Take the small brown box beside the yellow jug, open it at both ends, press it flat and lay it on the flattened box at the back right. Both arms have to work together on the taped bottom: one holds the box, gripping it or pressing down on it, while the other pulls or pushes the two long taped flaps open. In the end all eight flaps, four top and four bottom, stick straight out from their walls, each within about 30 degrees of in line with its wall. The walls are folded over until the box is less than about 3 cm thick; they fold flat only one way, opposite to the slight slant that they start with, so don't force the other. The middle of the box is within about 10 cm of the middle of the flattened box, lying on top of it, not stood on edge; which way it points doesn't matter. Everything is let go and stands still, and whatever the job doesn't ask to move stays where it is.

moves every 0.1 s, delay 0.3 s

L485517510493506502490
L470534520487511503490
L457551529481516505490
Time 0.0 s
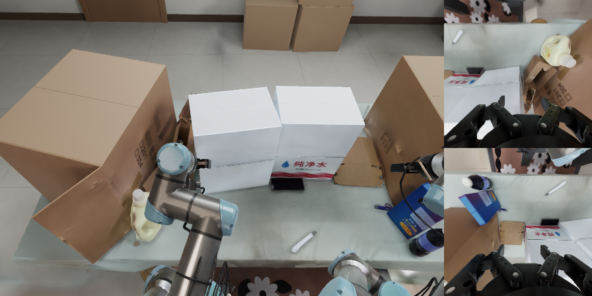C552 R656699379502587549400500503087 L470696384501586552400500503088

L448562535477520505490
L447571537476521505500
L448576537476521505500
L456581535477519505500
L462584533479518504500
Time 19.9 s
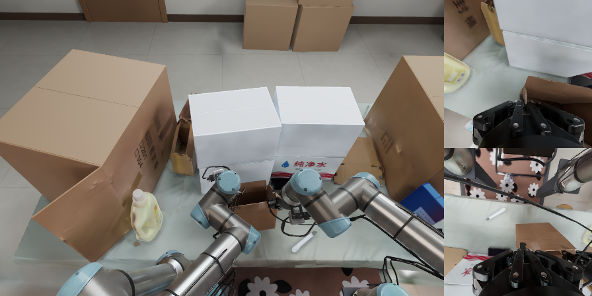C552 R552734359495597525400497492000 L497761378497598519592496538003

R485476477516502501500 L482481455464463483498
R480478478516501501500 L485480459464462483498
R475482481515501502500 L490478466464462484498
R471485483514501502500 L495476471464462484498
R468489486512501501500 L499475478464463484498
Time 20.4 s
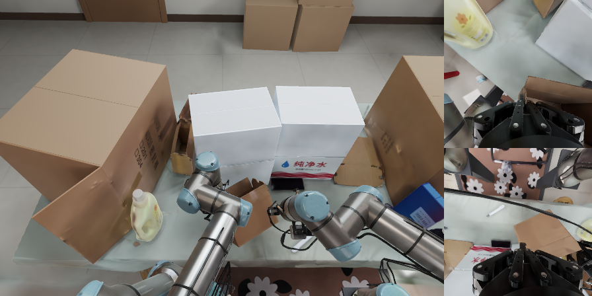C552 R548725352495591542400498494000 L491756362515597479568505574003

R466492488511501501500 L502474482464463484498
R463494491510501501500 L504473486464463484498
R462496492509501501500 L506473488464462484498
R462497494508501501500 L506473489464462484498
R461498494507501501500 L506473490464462484498
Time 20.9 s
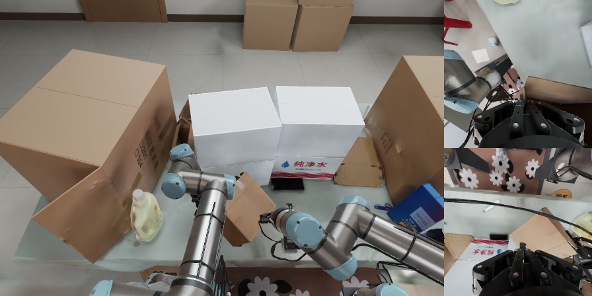C552 R540722348495585552400498494000 L490749355540581458541526588003

R461498495507501501500 L506473491464463484498
R461499495507501501500 L506473491464463484498
R461499495507501501500 L506473492464463483498
R462499495507500501500 L505473492464463484498
R471499496506500501500 L504480494473472487498
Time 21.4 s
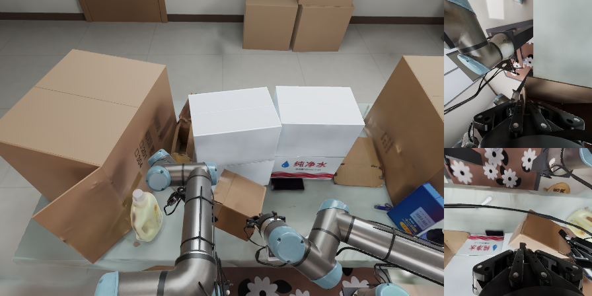C552 R529722346495580559400497495000 L492741351569554453513555583003

R480499497504500500500 L502486496481480492498
R488500498 L501492498490489495498
R493500499 L500496499495494498498
R496500499 L500499500498497499498
R498500499 L500500500
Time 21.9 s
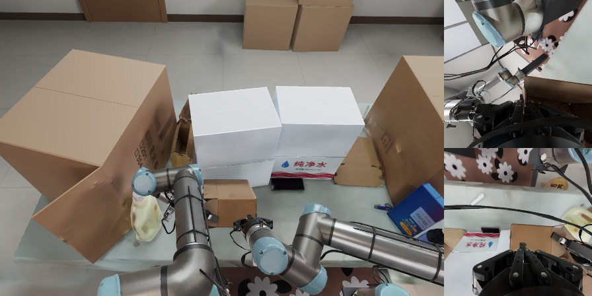C552 R520722345495577564400497495000 L494735349588532464499576565003

L500500500
hold
hold
hold
hold
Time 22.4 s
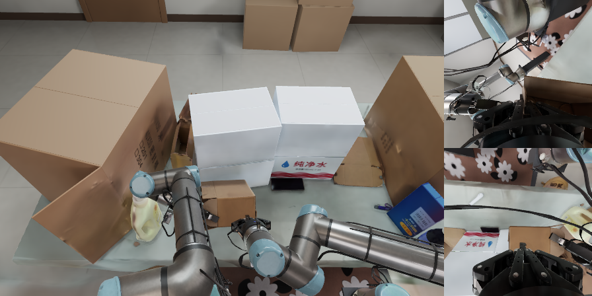C552 R519722345495576564400497495000 L494734349589530466498577564003

R502508508500499502500
R503517515500497504500
R505524522500496505500
R507528525500496506500
R507527524500497505500
R507525522500498504500
R509518516
R512512511
R515508507
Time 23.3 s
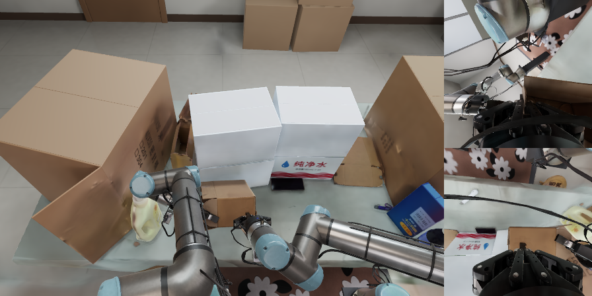C552 R521729352489576564401492492000 L494734349589530466498577564003

R517504504
R518502503
R518501502
R518501502
R518501502
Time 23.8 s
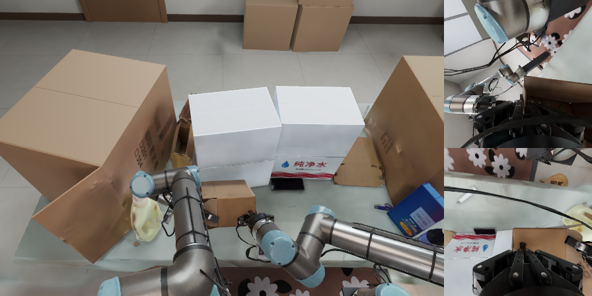C552 R524732354488576564401491491000 L494734349589530466498577564003

R517505503
R516509503
R516514501
R516517498
R515520494
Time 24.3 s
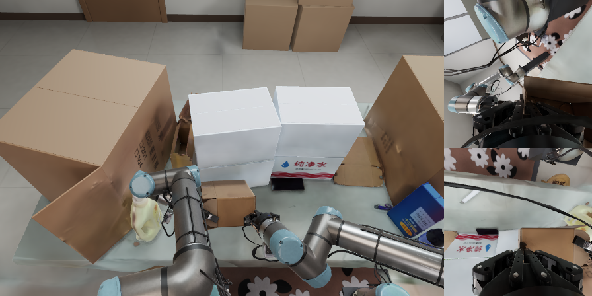C552 R530733355488576564401491491000 L494734349589530466498577564003

R514521491
R511521488
R509521485
R506516488
R504511491
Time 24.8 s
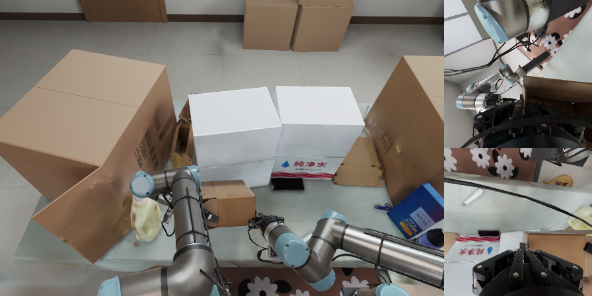C552 R534739353488576564401491491000 L494734349589530466498577564003

R510501505502493508500
R515493517505487517500
R514495525507480525500
R511498528510477531500
R505504527511475534500
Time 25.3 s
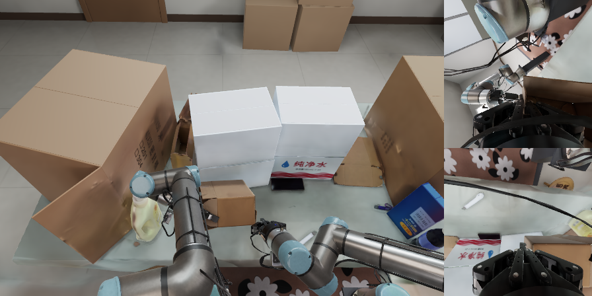C552 R536742352483575564401488489000 L494734349589530466498577564003

R501508525512474535500
R498511523513473535500
R497513522513473535500
R497514520513473535500
R498515519513473535500
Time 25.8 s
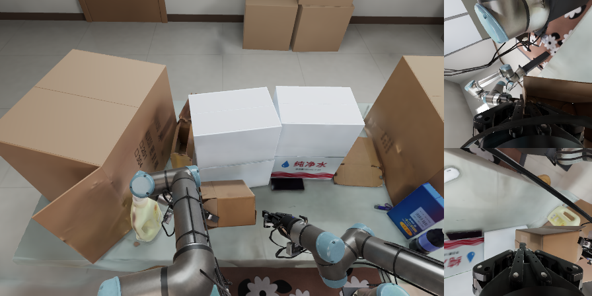C552 R537744361445557561417458463000 L494734349589530466498577564003

R498515518512473535500
R499517518512473535500
R500515512509479527500
R502513506506485518500
R503512501504491510500
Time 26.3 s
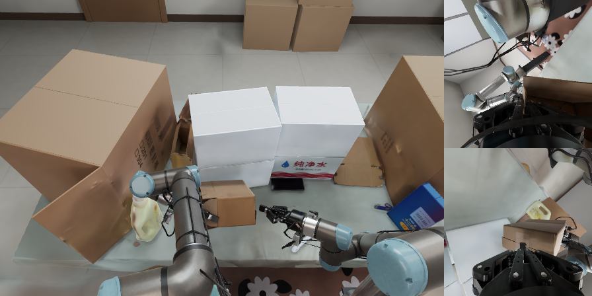C552 R535748369413519544454439436000 L494734349589530466498577564003

R502508499502495505500
R501504500501498502500
R501502500
hold
hold
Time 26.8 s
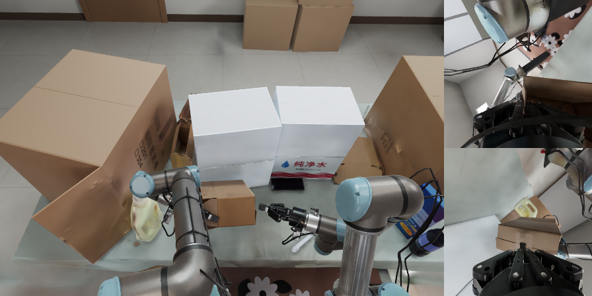C552 R535750370407507536468437429000 L494734349589530466498577564003

hold
hold
hold
R501492494495508494500
R502484488490516489500
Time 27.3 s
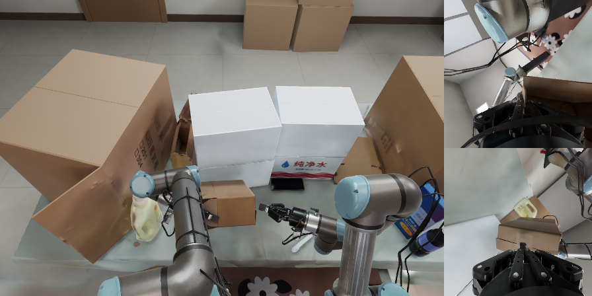C552 R536751370407506536469437429000 L494734349589530466498577564003

R502477481485524484500
R504473475482529480500
R505473471481531478500
R507472469480532477500
R509471467480533476500
R510468467480533476500
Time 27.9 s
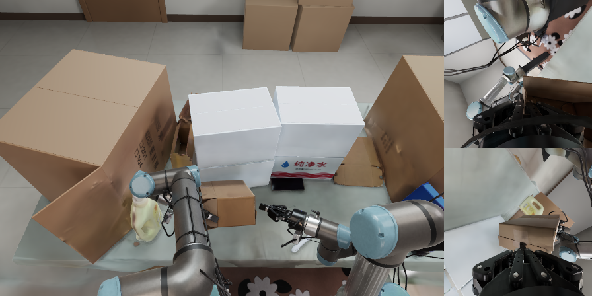C552 R535744367418524552447434447000 L494734349589530466498577564003

R504465469480533476500
R497463471480533476500
R488461474481533476500
R479460476481533476500
R471468483486527480500
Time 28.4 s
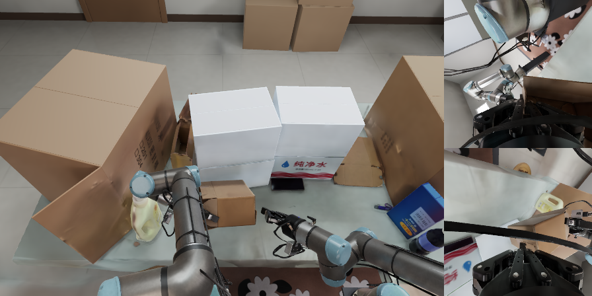C552 R536737359449555566419443486000 L494734349589530466498577564003

R464478489489521485500
R467492498494513490500
R471505506497507494500
R480512511498504497500
R487516513
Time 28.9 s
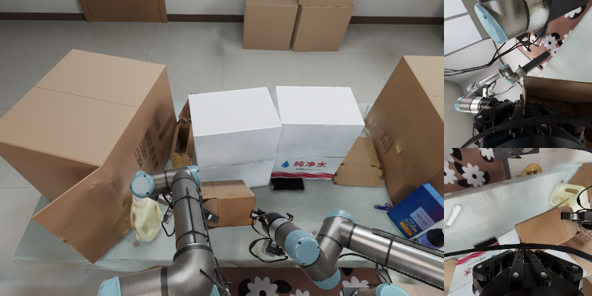C552 R528728354482574564410461519000 L494734349589530466498577564003

R492512510
R496508507
R497504504
R498502502
hold
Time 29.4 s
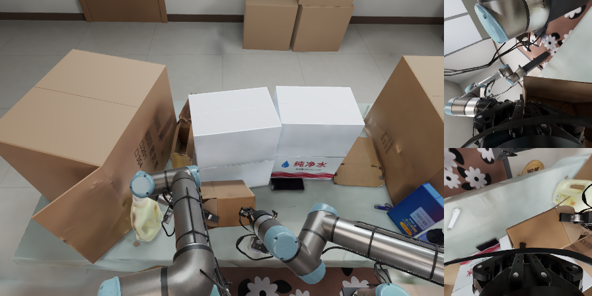C552 R524732357486576564410464523000 L494734349589530466498577564003

hold
hold
hold
hold
hold
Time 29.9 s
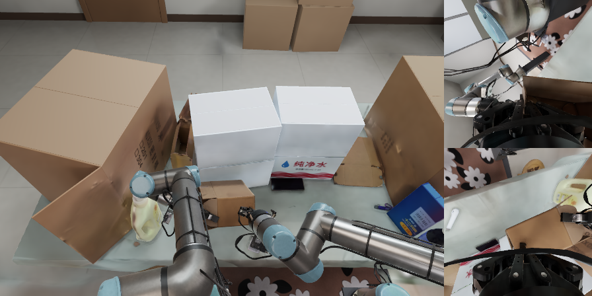C552 R523732358486576564410463523000 L494734349589530466498577564003

R504500500500499501500
R507501500500498502500
R511502500500498503500
R514502500500499503500
R515503500500500503500
R516503499500501503500
R516504499499504504500
R515504499499507506500
R515504498498509508500
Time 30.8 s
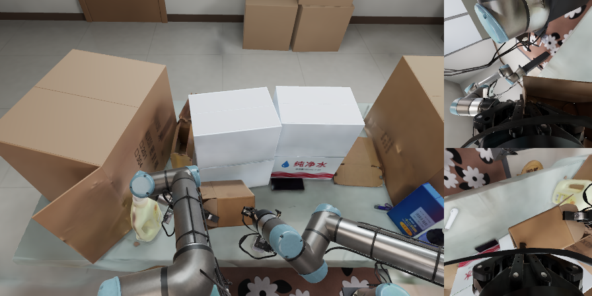C552 R526733358483575563411461522000 L494734349589530466498577564003

R515505498498511509500
R512504498498509507500
R508503498499506505500
R505502499499504503500
R503501499
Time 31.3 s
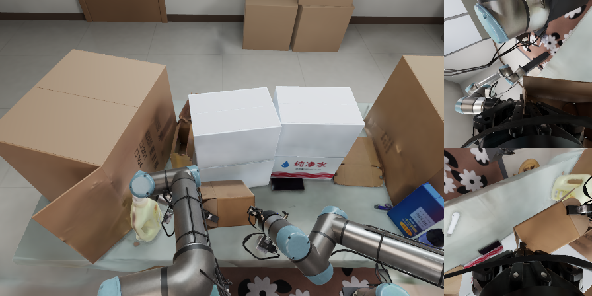C552 R531734358483575564416455530000 L494734349589530466498577564003

R502500499
hold
hold
hold
hold
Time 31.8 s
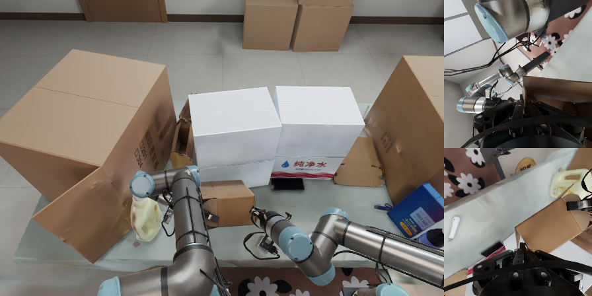C552 R532734357483575564418453533000 L494734349589530466498577564003

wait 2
R501506501505506505500
R502511501510512511500
R504516499509520519500
R505519497506525525500
R506520494500529530500
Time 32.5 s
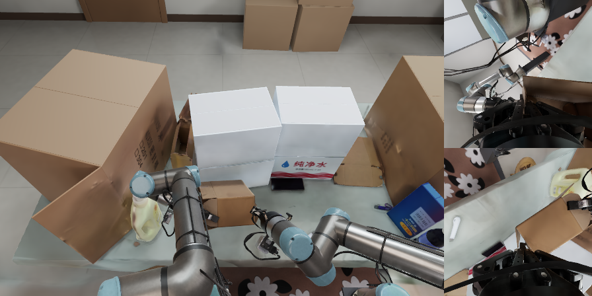C552 R532735357483573566420451534000 L494734349589530466498577564003

R507520492496532534500
R506520490494533536500
R505519489492534537500
R504518488492534537500
R504517487491534537500
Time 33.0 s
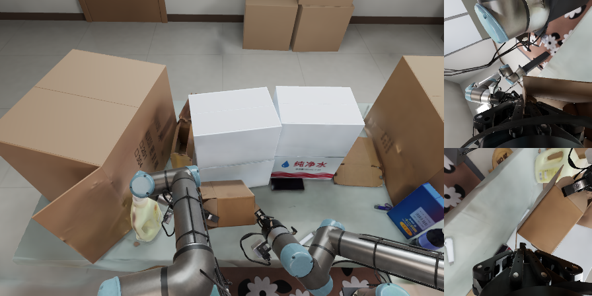C552 R534740356483566573450431552000 L494734349589530466498577564003

R503513490493525528500
R502509493495517519500
R503496487497510512500
R505483479498506507500
R504481479499504505500
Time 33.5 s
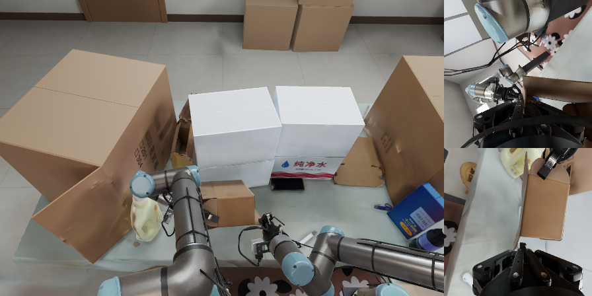C552 R535745353483566573496425566000 L494734349589530466498577564003

R503483481499503504500
R501489486500502503530
R499496490500502502530
R498499493500501501530
R498500496500500500530
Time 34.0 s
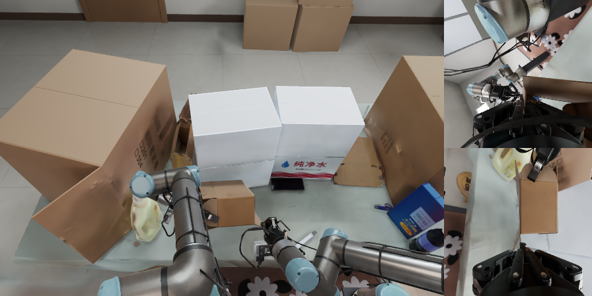C552 R536742348483566573504426568000 L494734349589530466498577564003

R498500498500500500522
R498500499500500500506
hold
hold
hold
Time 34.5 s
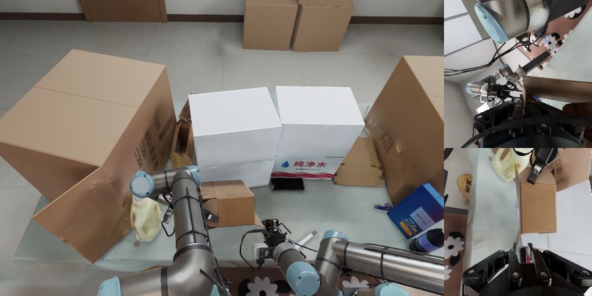C552 R536741346483566573505427568030 L494734349589530466498577564003

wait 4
R500503500499506507500
R499506500497512514500
R499510500496518520500
R499513499494522525500
R498516505495519520500
R497519510496514515500
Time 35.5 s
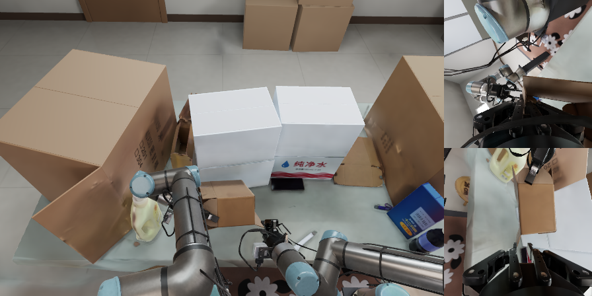C552 R536742346483566573515428568029 L494734349589530466498577564003

R496520516498509509500
R496522520499505505500
R497517517500502502470
R498513513500501501470
R499508508500500500470
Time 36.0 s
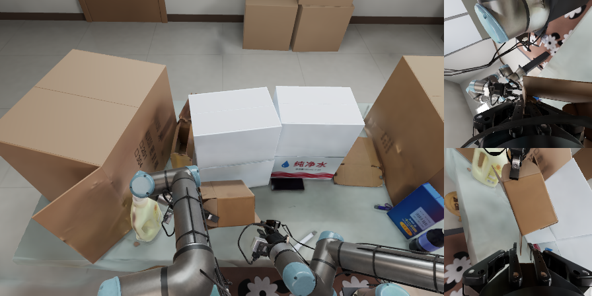C552 R534748349483566574538435566029 L494734349589530466498577564003

R500505504
R501503502500500500478
R501502501500500500494
R501502501
R501502501
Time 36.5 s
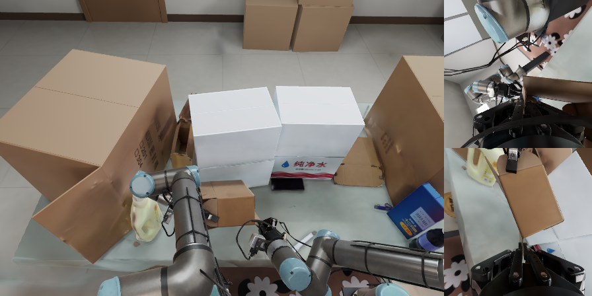C552 R534750352483565574538435566003 L494734349589530466498577564003

hold
hold
hold
hold
hold
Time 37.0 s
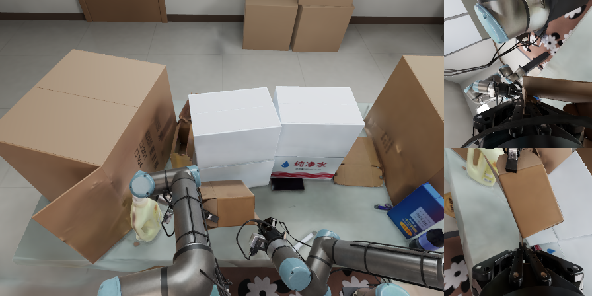C552 R534750352483565574539435566003 L494734349589530466498577564003

L500500500500500500518
L500500500500500500518
R503496496500503497497 L500500500500500500518
R504492492500505494497 L500500500500500500518
R504486488500508491497 L500500500500500500506
R504481486500509490497
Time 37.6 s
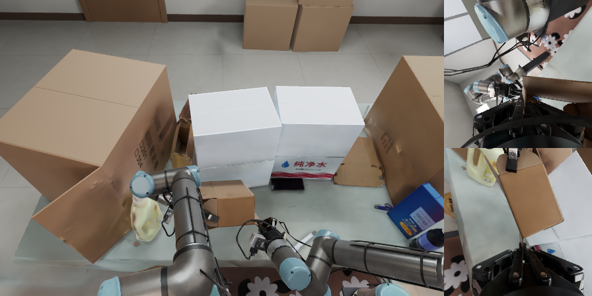C552 R534751352484566574538435566002 L494734349589530466498577564017

R503483489500507492497
R502487492500505494497
R501491495501503497497
R500494497
R500495498
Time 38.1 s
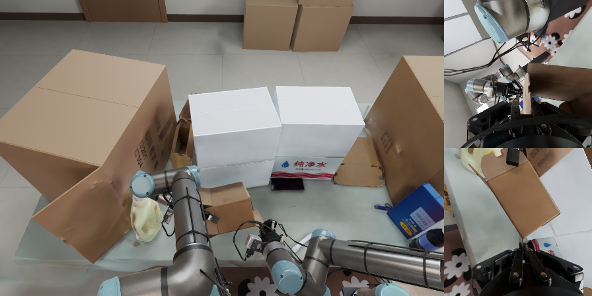C552 R535747349495567574537432564002 L494734349589530466498577564021

R500496498
R500497499
R500498499
hold
hold
